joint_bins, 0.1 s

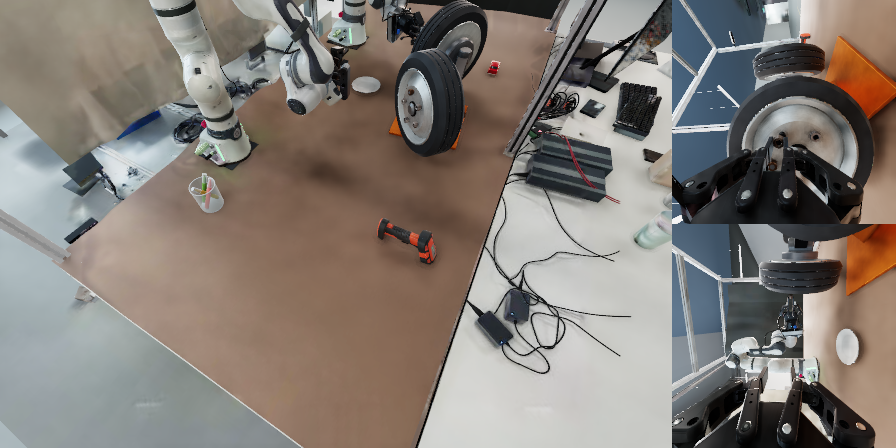R joints 46 -2 -16 -158 116 101 -69, 284 -97 262, -3 100 0, 0 0 -100, 40. L joints 18 3 -41 -163 -164 103 -88, 477 259 233, 79 -61 3, 7 4 -100, 20. Camera 853 -1130 863, -29 48 -83, 87 50 -2

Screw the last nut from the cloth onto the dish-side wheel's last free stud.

128 128 128 128 128 129 128 117 141 129 116 128 128 129 87 1
